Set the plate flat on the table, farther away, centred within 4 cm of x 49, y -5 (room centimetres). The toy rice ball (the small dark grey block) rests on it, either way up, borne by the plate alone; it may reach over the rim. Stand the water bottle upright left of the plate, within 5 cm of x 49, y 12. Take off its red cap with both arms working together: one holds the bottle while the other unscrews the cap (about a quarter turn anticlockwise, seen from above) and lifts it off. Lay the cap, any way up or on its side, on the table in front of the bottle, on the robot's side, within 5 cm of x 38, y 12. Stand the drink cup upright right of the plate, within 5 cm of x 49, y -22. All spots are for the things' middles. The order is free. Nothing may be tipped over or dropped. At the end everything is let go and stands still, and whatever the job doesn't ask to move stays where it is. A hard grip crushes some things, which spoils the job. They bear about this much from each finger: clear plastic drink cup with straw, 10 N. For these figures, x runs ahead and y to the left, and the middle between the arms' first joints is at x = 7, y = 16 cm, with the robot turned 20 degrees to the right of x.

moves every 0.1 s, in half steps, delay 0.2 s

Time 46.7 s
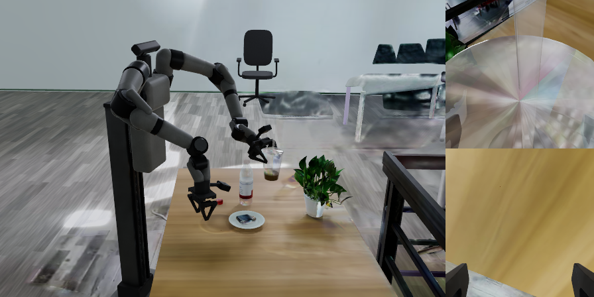C520 R483688598499600499550500413065e420585604 L557662668560543433426501433078e498588756

L483504440498510501500
L484510445500510500500e505508456
L484520442502508499500e504512449
L478520427500510500500
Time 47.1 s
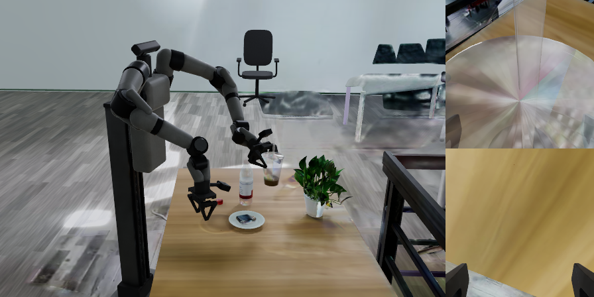C520 R483688598499600499550500413065e420585604 L555663656556544430422500438078e500591748

L478508437498510501500
L479518448498508501500
L478534451501506502500
L468542441501508502500
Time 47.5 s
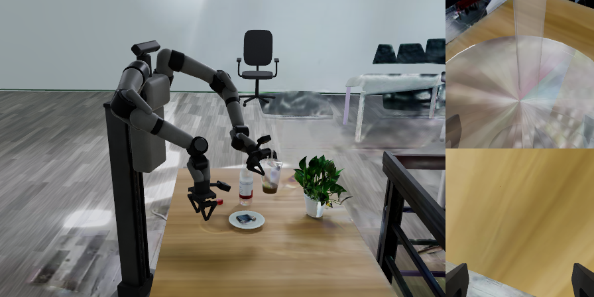C520 R483688598499600499550500413065e420585604 L552666645553543427419500442078e500594740

L467526450500510500500
L468528454500508500500
L472540456502506499500e489528456
L466550451501506502500e486536448
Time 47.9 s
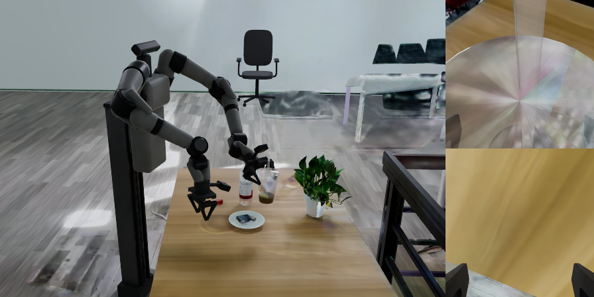C520 R483688598499600499550500413065e420585604 L548672635549543424416500446078e499600732

L463534458500508503500
L463534460498506501500
L468542461499506498500
L460556460
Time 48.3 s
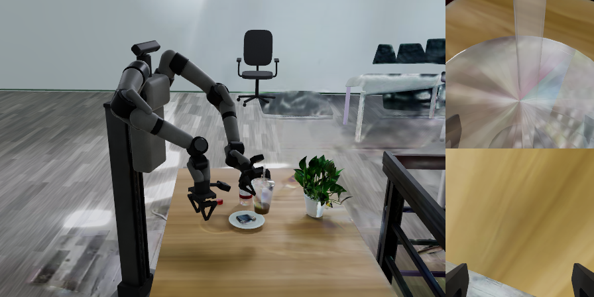C520 R483688598499600499550500413065e420585604 L543680627546544423414501449078e497606725

L461538464500506503500
L461534462498506501500
L468542461500506500500
L459552458500506503500
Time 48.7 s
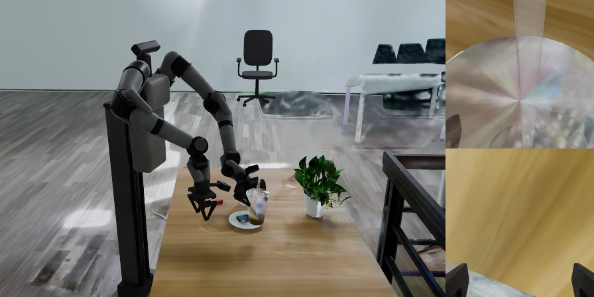C520 R483688598499600499550500413065e420585604 L537689621544544422413501451078e493613718

L462530466500506503500
L470524470
L481528474499504498500
L475532476
